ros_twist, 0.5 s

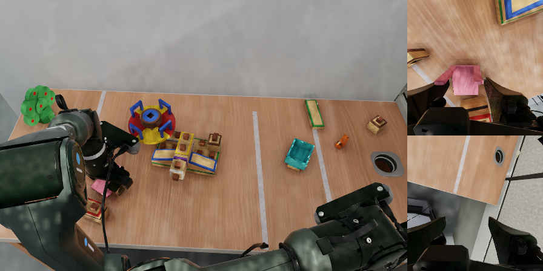R 58 -319 143, 14 -45 -88, 28 -84 47, 85. L 233 218 22, -2 0 -100, -46 -89 1, 73. Camera -112 -31 712, 58 3 -81, 6 -100 0

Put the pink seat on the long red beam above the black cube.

right_twist: {linear: {x: 0.000, y: 0.000, z: 0.000}, angular: {x: 0.00, y: 0.00, z: 0.00}}
right_gripper: {position: 0.086}
left_twist: {linear: {x: -0.002, y: 0.000, z: 0.003}, angular: {x: -0.01, y: 0.03, z: 0.00}}
left_gripper: {position: 0.018}
